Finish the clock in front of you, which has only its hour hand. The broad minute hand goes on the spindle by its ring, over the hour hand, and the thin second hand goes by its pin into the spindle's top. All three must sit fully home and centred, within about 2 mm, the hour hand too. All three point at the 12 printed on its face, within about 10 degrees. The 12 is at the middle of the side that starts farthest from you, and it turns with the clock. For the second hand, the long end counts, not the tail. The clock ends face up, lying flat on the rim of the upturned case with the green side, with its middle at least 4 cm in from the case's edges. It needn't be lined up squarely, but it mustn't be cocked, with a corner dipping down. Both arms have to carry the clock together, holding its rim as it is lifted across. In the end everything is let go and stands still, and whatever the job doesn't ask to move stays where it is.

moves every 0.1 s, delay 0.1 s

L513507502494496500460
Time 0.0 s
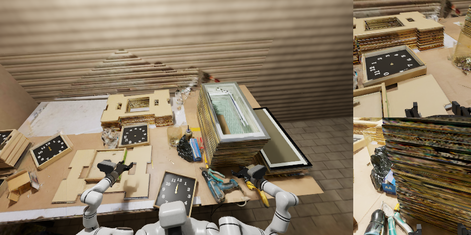C546 R592740359464562570589500546062e608725265 L410735371517557580598501478062e385728275

L527513504487492500460
L523505504492497502467
L520503506493497503486
L524514504487493501495
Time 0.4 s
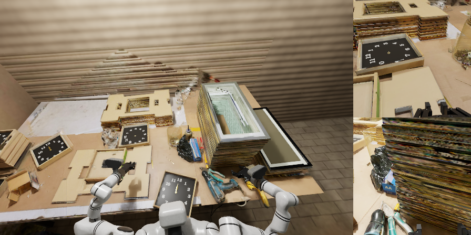C546 R592740359464562570589500546062e608725265 L419743372509572569599496491017e387721288

L522506504492497501500
L520506506492496501500
L524517505487492501500
L522510504492496501500
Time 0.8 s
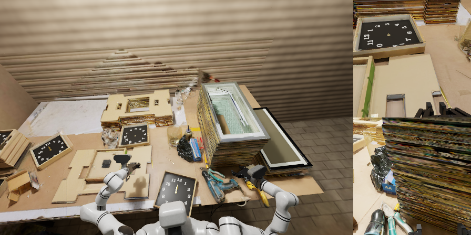C546 R592740359464562570589500546062e608725265 L428748373504581558600496500017e392715301

L521510504492496500500
L522520503487493500500e524485527
L520513503490496500500e516485519
L518513504491496500500
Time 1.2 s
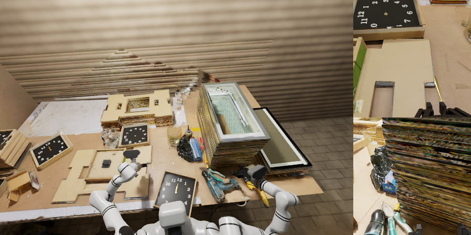C546 R592740359464562570589500546062e608725265 L434753374500588547600496507017e400712311

L519522504487493500500
L518517502491495499500
L516516502492495499500
L513521502490494500500e521492513
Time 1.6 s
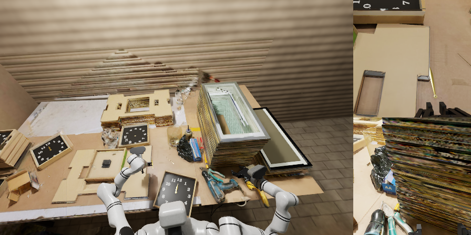C546 R592740359464562570589500546062e608725265 L440761375497594534599497516017e408709317

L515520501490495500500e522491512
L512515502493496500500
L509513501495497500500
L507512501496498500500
